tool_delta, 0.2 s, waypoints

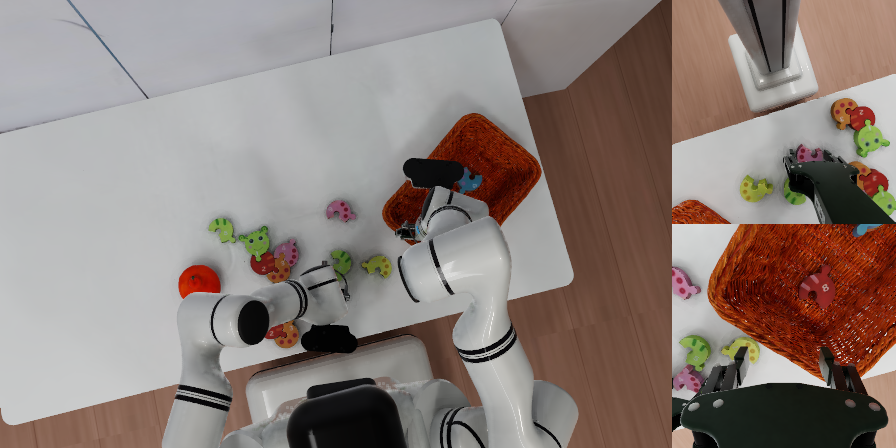R 164 1280 149, 0 100 1, 100 0 -9, 61. L -19 1403 44, 0 100 1, -100 0 9, 63. Camera 1417, 0 99 13, 100 0 0

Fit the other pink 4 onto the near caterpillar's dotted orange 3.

R499499499500500500501 L499500496500500500501
